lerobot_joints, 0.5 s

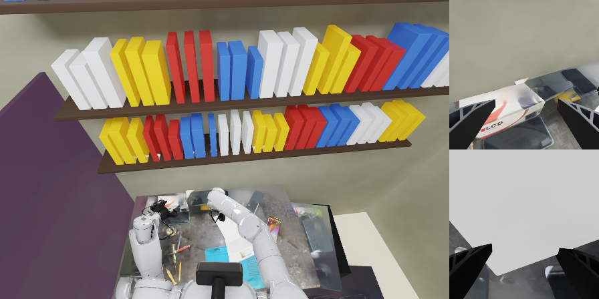R joints -15 -101 -38 -32 -4 -23 70, 508 -36 29, 9 -33 -94, 28 91 -30, 78. L joints 91 -84 -117 -117 27 53 -63, 469 301 196, 79 -24 -57, -26 -96 3, 90. Camera -51 -19 1253, 67 3 -74, 5 -100 0
{"right_j1.pos": -14.9, "right_j2.pos": -101.5, "right_j3.pos": -38.2, "right_j4.pos": -31.6, "right_j5.pos": -3.7, "right_j6.pos": -23.5, "right_j7.pos": 69.5, "right_grip.pos": 87, "left_j1.pos": 91.1, "left_j2.pos": -83.9, "left_j3.pos": -116.8, "left_j4.pos": -117.5, "left_j5.pos": 26.7, "left_j6.pos": 53.2, "left_j7.pos": -62.8, "left_grip.pos": 100}

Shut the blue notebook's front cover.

{"right_j1.pos": -12.8, "right_j2.pos": -99.0, "right_j3.pos": -37.9, "right_j4.pos": -37.4, "right_j5.pos": -3.3, "right_j6.pos": -21.2, "right_j7.pos": 70.4, "right_grip.pos": 87, "left_j1.pos": 91.1, "left_j2.pos": -83.9, "left_j3.pos": -116.8, "left_j4.pos": -117.5, "left_j5.pos": 26.7, "left_j6.pos": 53.2, "left_j7.pos": -62.8, "left_grip.pos": 100}
